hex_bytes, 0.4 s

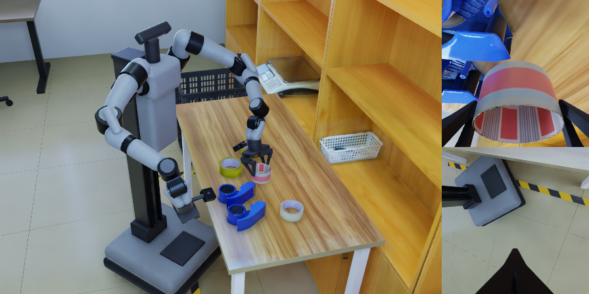R -116 1094 1179, 6 89 46, 44 39 -81, 0. L 154 1105 1457, 20 95 -24, 69 3 72, 78. Camera 1239, 0 56 83, 100 0 0

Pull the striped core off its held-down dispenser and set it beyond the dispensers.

800800800800800800FFF743B949C675283F76C303
